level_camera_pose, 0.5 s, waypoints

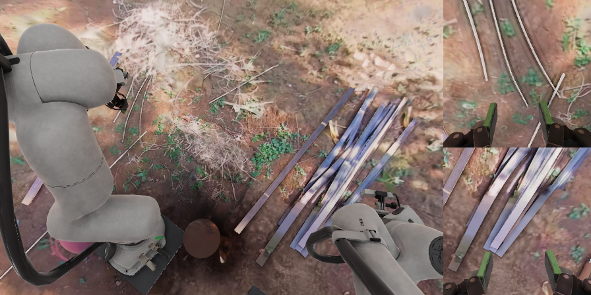R 411 809 85, 3 96 26, 99 0 -11, 69. L -455 926 589, -3 100 4, 92 4 -40, 56. Camera 1087, 0 92 40, 100 0 0
R603702271503596526599500489069 L386731397497600504592504460056

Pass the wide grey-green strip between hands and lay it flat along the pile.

R603702272503596526599500489069 L345733408497600504593504464056
